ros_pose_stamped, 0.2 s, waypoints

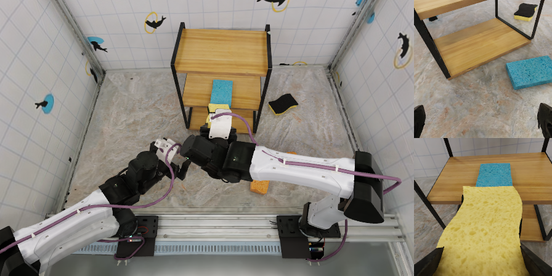R 255 -2 251, 91 2 -41, -2 -100 -9, 55. L 218 122 158, 76 -49 -42, -57 -82 -7, 96. Camera -121 2 845, 49 4 -87, 0 -100 -4
right_pose: {position: {x: 0.2554, y: -0.0024, z: 0.2506}, orientation: {x: -0.838, y: 0.032, z: -0.543, w: 0.033}}
right_gripper: {position: 0.0553}
left_pose: {position: {x: 0.2180, y: 0.1222, z: 0.1579}, orientation: {x: 0.799, y: -0.270, z: 0.520, w: 0.133}}
left_gripper: {position: 0.0957}

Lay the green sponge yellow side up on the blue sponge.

right_pose: {position: {x: 0.2709, y: -0.0062, z: 0.2610}, orientation: {x: -0.818, y: 0.030, z: -0.574, w: -0.013}}
right_gripper: {position: 0.0151}
left_pose: {position: {x: 0.2196, y: 0.1262, z: 0.1671}, orientation: {x: 0.812, y: -0.228, z: 0.519, w: 0.135}}
left_gripper: {position: 0.0958}
